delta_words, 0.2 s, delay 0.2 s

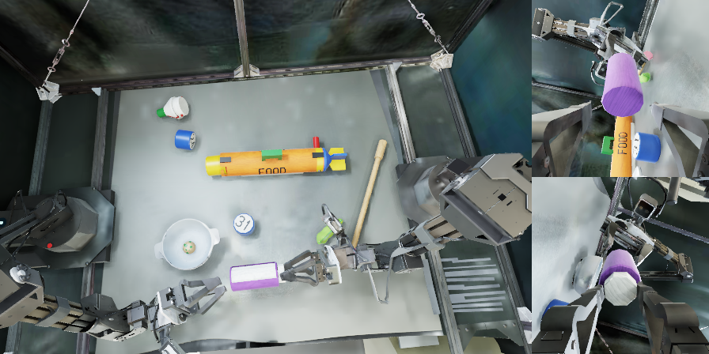R 31 729 24, -99 4 -12, 0 -95 -32, 36. L -111 730 -5, 95 1 32, 6 97 -22, 61. Camera 835, -1 95 32, 100 1 0

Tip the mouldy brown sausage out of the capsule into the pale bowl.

R up 1 away 1 tipaway 16 tipleft 2 close 17 L left 1 up 1 away 3 tipnear 17 tipleft 1 open 1
